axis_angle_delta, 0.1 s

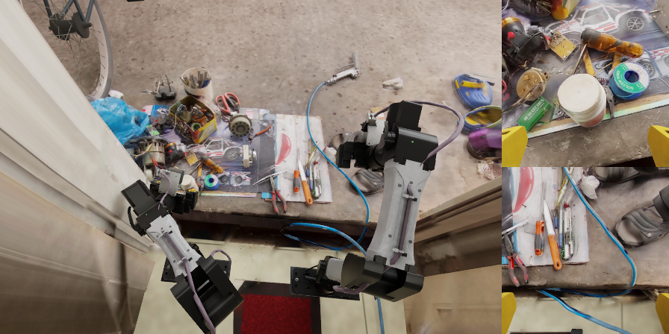R 275 -240 299, 43 1 -90, 0 -100 -1, 94. L 227 281 117, 77 -14 -62, -17 -99 0, 83. Camera -132 33 924, 50 3 -87, 9 -100 2

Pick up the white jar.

left position: 1.6 0.2 -1.4; rotation: 0.83 -0.55 -0.04 0.6; gripper: 8.2
